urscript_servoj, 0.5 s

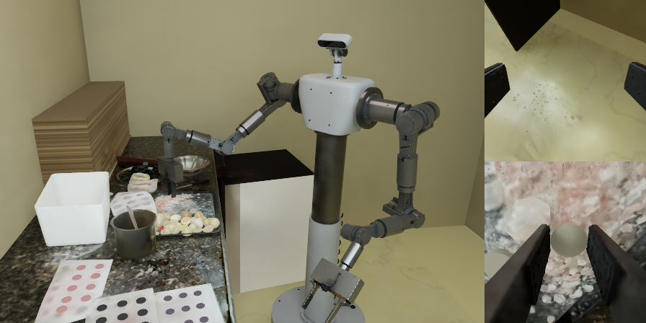R joints 147 -82 -66 -57 -17 111 -26, 579 -495 45, 0 -1 -100, -1 -100 1, 29. L joints -81 -89 104 -101 16 45 -20, 564 422 -82, 75 0 -66, -1 -100 -1, 94. Torso joints 428. Base. Camera 1469 1112 872, -60 -72 -34, -77 64 0
servoj([2.5571, -1.4306, -1.1513, -0.9886, -0.3028, 1.9360, -0.4555]) # right
rq_move(178) # right
servoj([-1.4171, -1.5504, 1.8183, -1.7615, 0.2848, 0.7895, -0.3405]) # left
rq_move(1) # left
set_torso([0.428])
set_base([0.000, 0.000, 0.0000])

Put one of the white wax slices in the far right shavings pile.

servoj([2.5795, -1.4196, -1.0989, -0.9320, -0.3437, 1.8956, -0.5022]) # right
rq_move(197) # right
set_base([0.000, 0.000, -0.0004])
